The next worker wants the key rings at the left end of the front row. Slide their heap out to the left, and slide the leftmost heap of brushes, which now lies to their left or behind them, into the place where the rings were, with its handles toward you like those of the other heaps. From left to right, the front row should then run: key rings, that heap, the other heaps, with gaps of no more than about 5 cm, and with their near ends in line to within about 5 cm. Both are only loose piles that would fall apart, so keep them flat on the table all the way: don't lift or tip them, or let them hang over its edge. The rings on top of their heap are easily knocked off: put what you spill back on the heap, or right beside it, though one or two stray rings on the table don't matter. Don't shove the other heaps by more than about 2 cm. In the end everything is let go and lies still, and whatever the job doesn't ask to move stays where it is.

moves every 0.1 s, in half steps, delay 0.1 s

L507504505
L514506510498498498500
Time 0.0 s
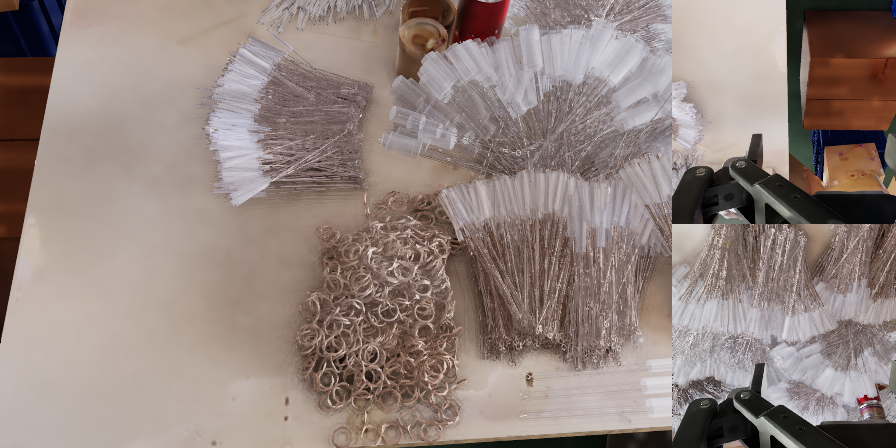C558 R607625339501589546400502497089e594579190 L386625336500589546400502497088e401578188

L532516523495494497500
L551524536493490495500
L570532553493488493500
L580538561490486492500
L578538563488486490500
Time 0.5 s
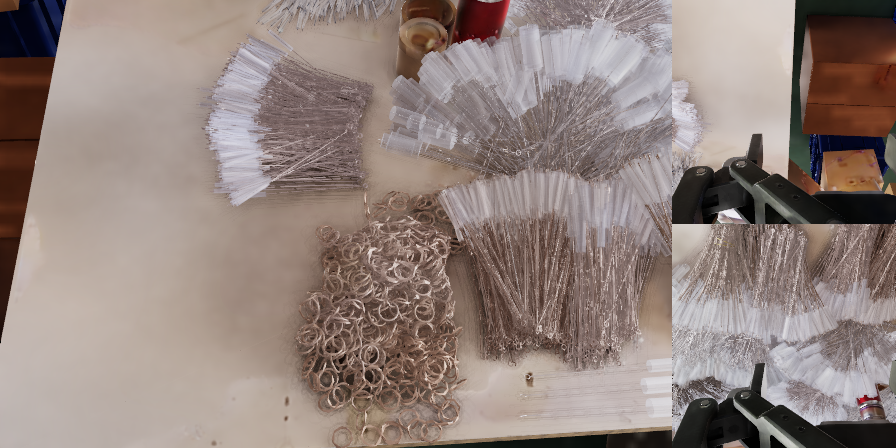C558 R607625339501589546400502497089e594579190 L393629340499590543400503492088e402574193

L578536563488486490500
L579532565488486490500
L581530569488486490500
L565520556490488492500
L567522555490488492500
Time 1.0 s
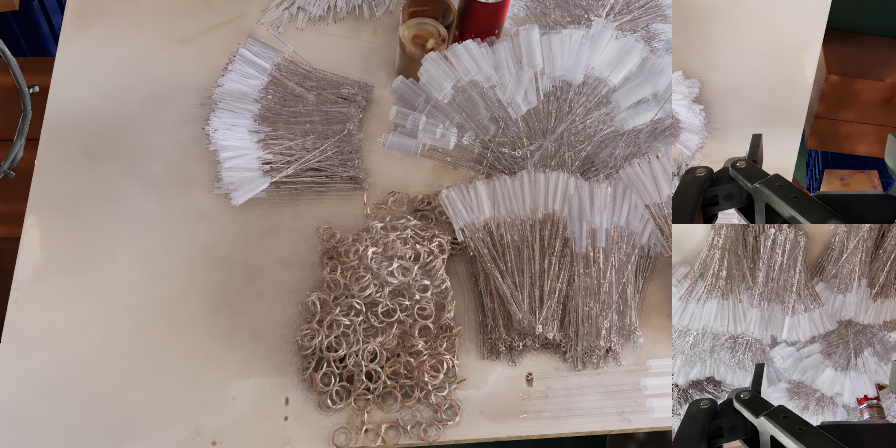C558 R607625339501589546400502497089e594579190 L406636349499593537402506483088e403564206

L569524557490488490500
L578528561490486490500
L566522551492488491500
L569524555490488492500
L573526558490486490500
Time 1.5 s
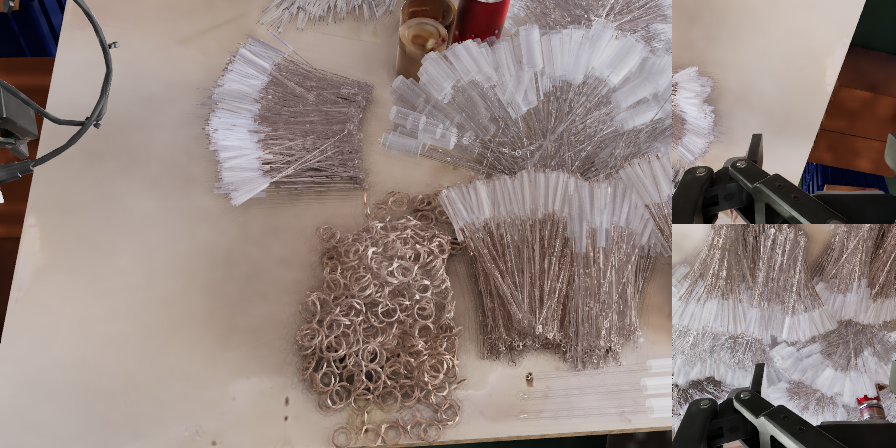C558 R607625339501589546400502497089e594579190 L416641357500595532403508476088e404557220

L580530563490484490500
L566524553492488491500
L567528555490488492500
L569528559490486492500
L576530564490484492500
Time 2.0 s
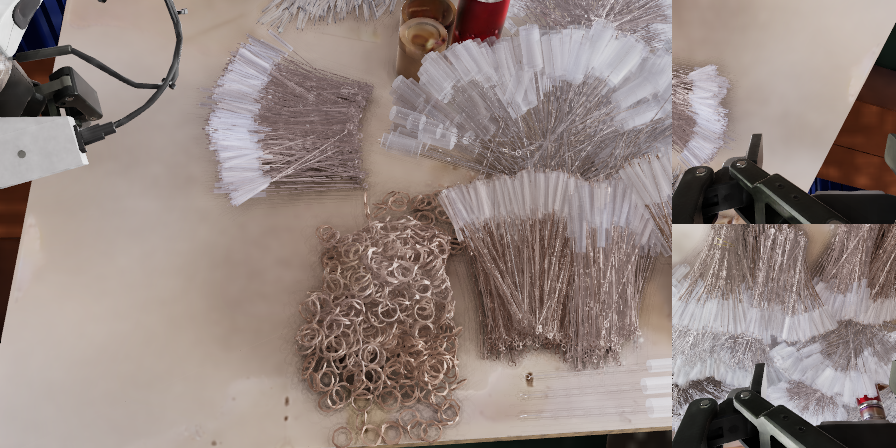C558 R607625339501589546400502497089e594579190 L427646364500596528405509470088e406554232

L562524554493488493500
L561526558491488494500
L559528561491486494500
L566532565491484494500
L551526556491486497500
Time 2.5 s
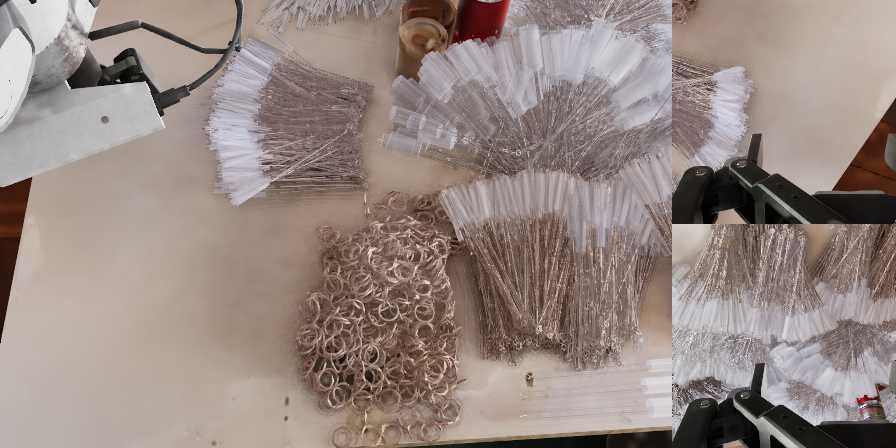C558 R607625339501589546400502497089e594579190 L439652371503597523408512462088e408552247

L553528558492486499500
L554528562492486499500
L562530564490484500500
L548524552490488500500
L553528556490488500500
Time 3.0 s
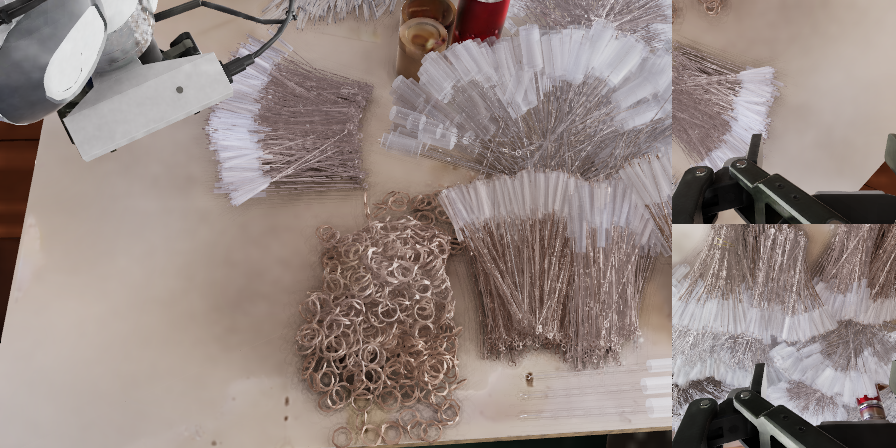C558 R607625339501589546400502497089e594579190 L451658380504598518412512453088e409554264

L557530557488486500500
L566532561488484500500
L555524549490488500500
L560528552490488500500
L562530554488486500500
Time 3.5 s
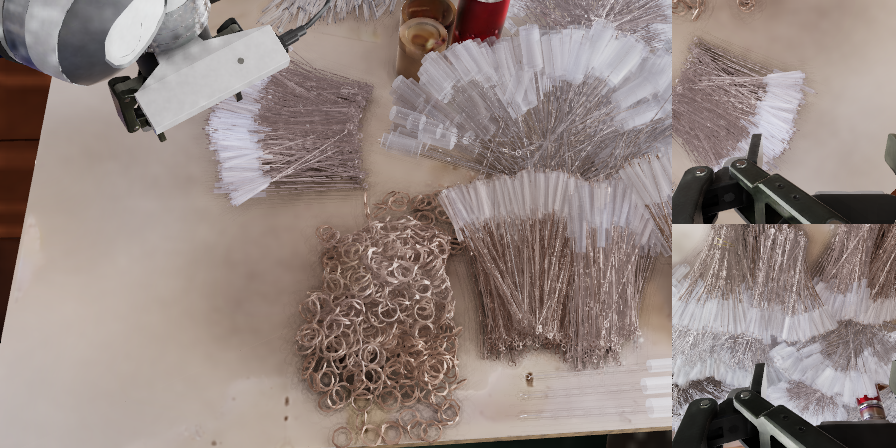C558 R607625339501589546400502497089e594579190 L460663388505599513416512447088e410558277

L569532559488484502500
L558526551490488502500
L560530554490488502500
L561532556490486502500
L566534563488484502500
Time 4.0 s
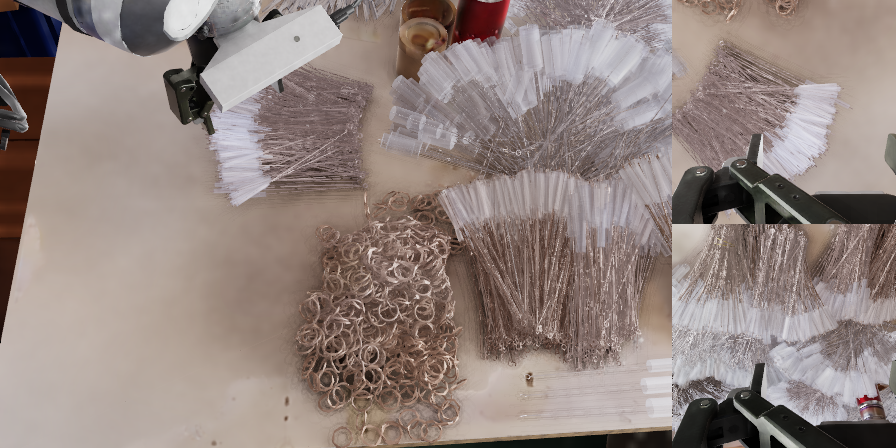C558 R607625339501589546400502497089e594579190 L472668395506600508420509440088e413565291

L552526554492488503500
L555530557491488504500
L554530555491488504500
L554526555492486503500
L548522550495488505500
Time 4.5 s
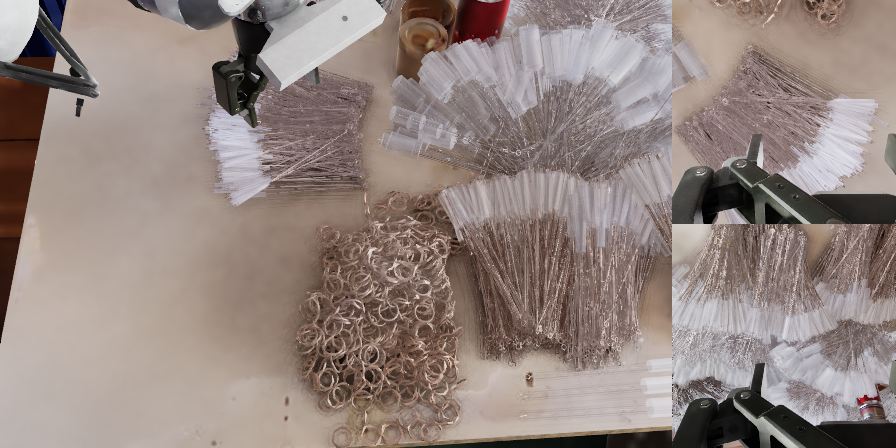C558 R607625339501589546400502497089e594579190 L483674403507600501426506433088e419576303

L541520546495490505500
L531516539495492505500
L527512536497492505500
L522510533497494505500
L517508527497494505500
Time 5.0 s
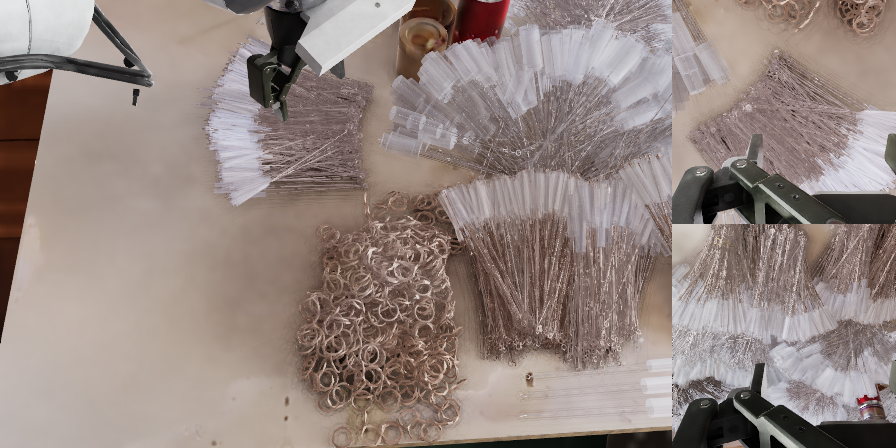C558 R607625339501589546400502497089e594579190 L490678408507600498429504430088e423584310

L514508524499494506500
L514506522499494506500
L514506522499494506500
L514506520499496506500
L509504519499496504500
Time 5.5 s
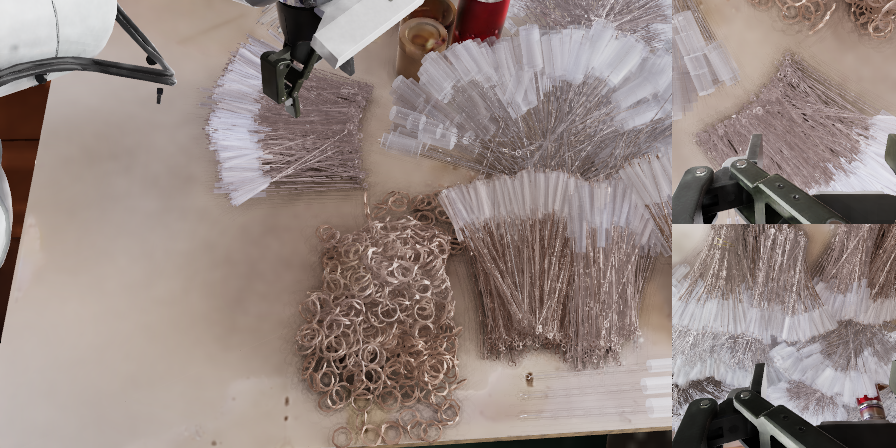C558 R607625339501589546400502497089e594579190 L493679410507600497430503429088e426589313

L505504515
L500502512
L497500509501498506500
L497498507501498506500
L497496507501498506500
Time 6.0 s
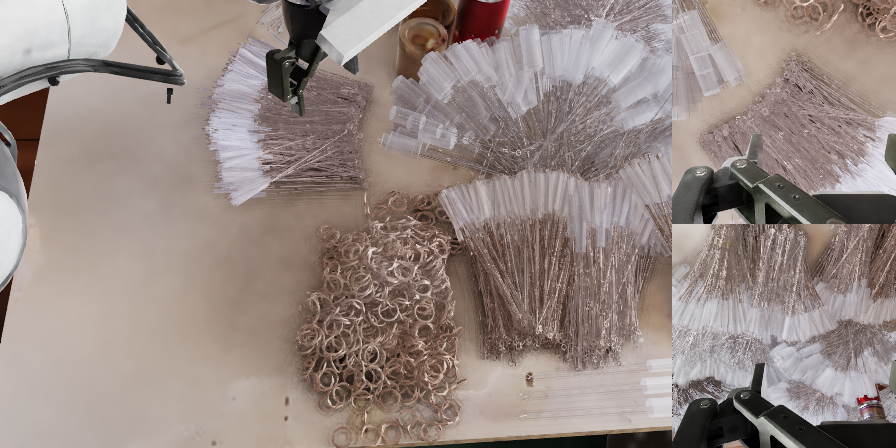C558 R607625339501589546400502497089e594579190 L493680411507600497430503428088e427591314

L499498506
L501500506
L501502504
hold
hold
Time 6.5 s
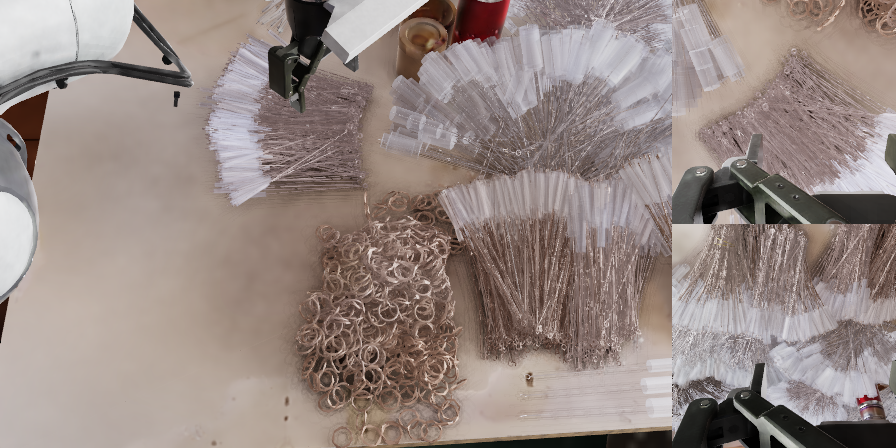C558 R607625339501589546400502497089e594579190 L493680412505600497431501428088e428593314

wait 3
L505506495
L509514492
L525536481500496500500
L538558475
L544580472502494498500
L544592474502494498500
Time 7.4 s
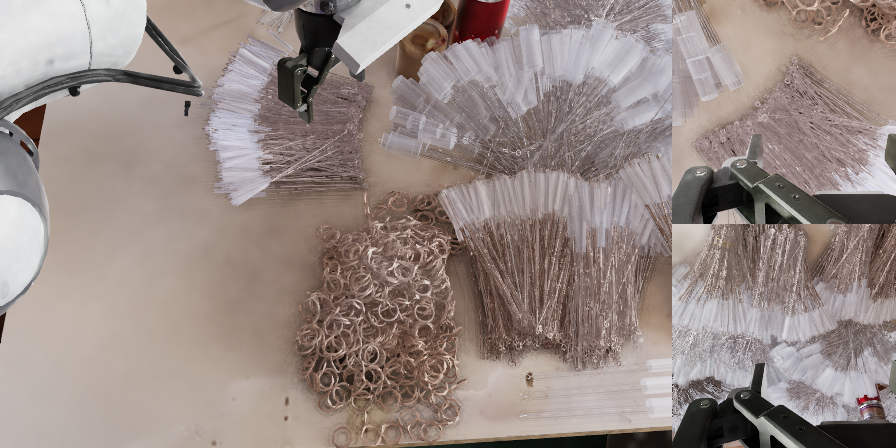C558 R607625339501589546400502497089e594579190 L498685409505600496432500426088e430595315

L535590478502496498500
L522592486
L511592494
L504584497
L502578500
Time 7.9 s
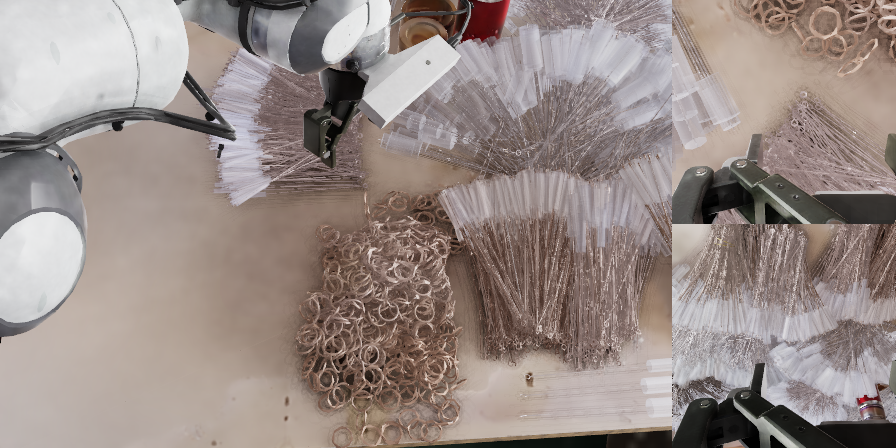C558 R607625339501589546400502497089e594579190 L502701406505600496433500425088e433600316

L502568500
L504556499
L504538499
L504530501
L502526502
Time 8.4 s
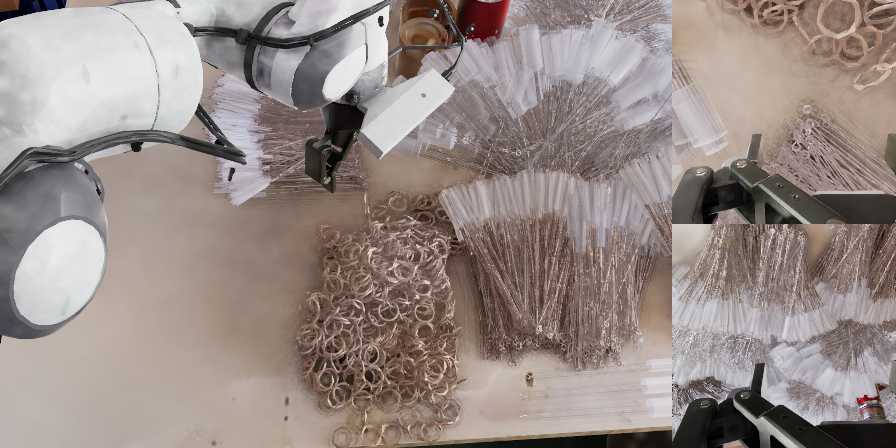C558 R607625339501589546400502497089e594579190 L503713405505600495433500425088e434605318

L503524504
L503524504
L503520504
L503518504
L505518503
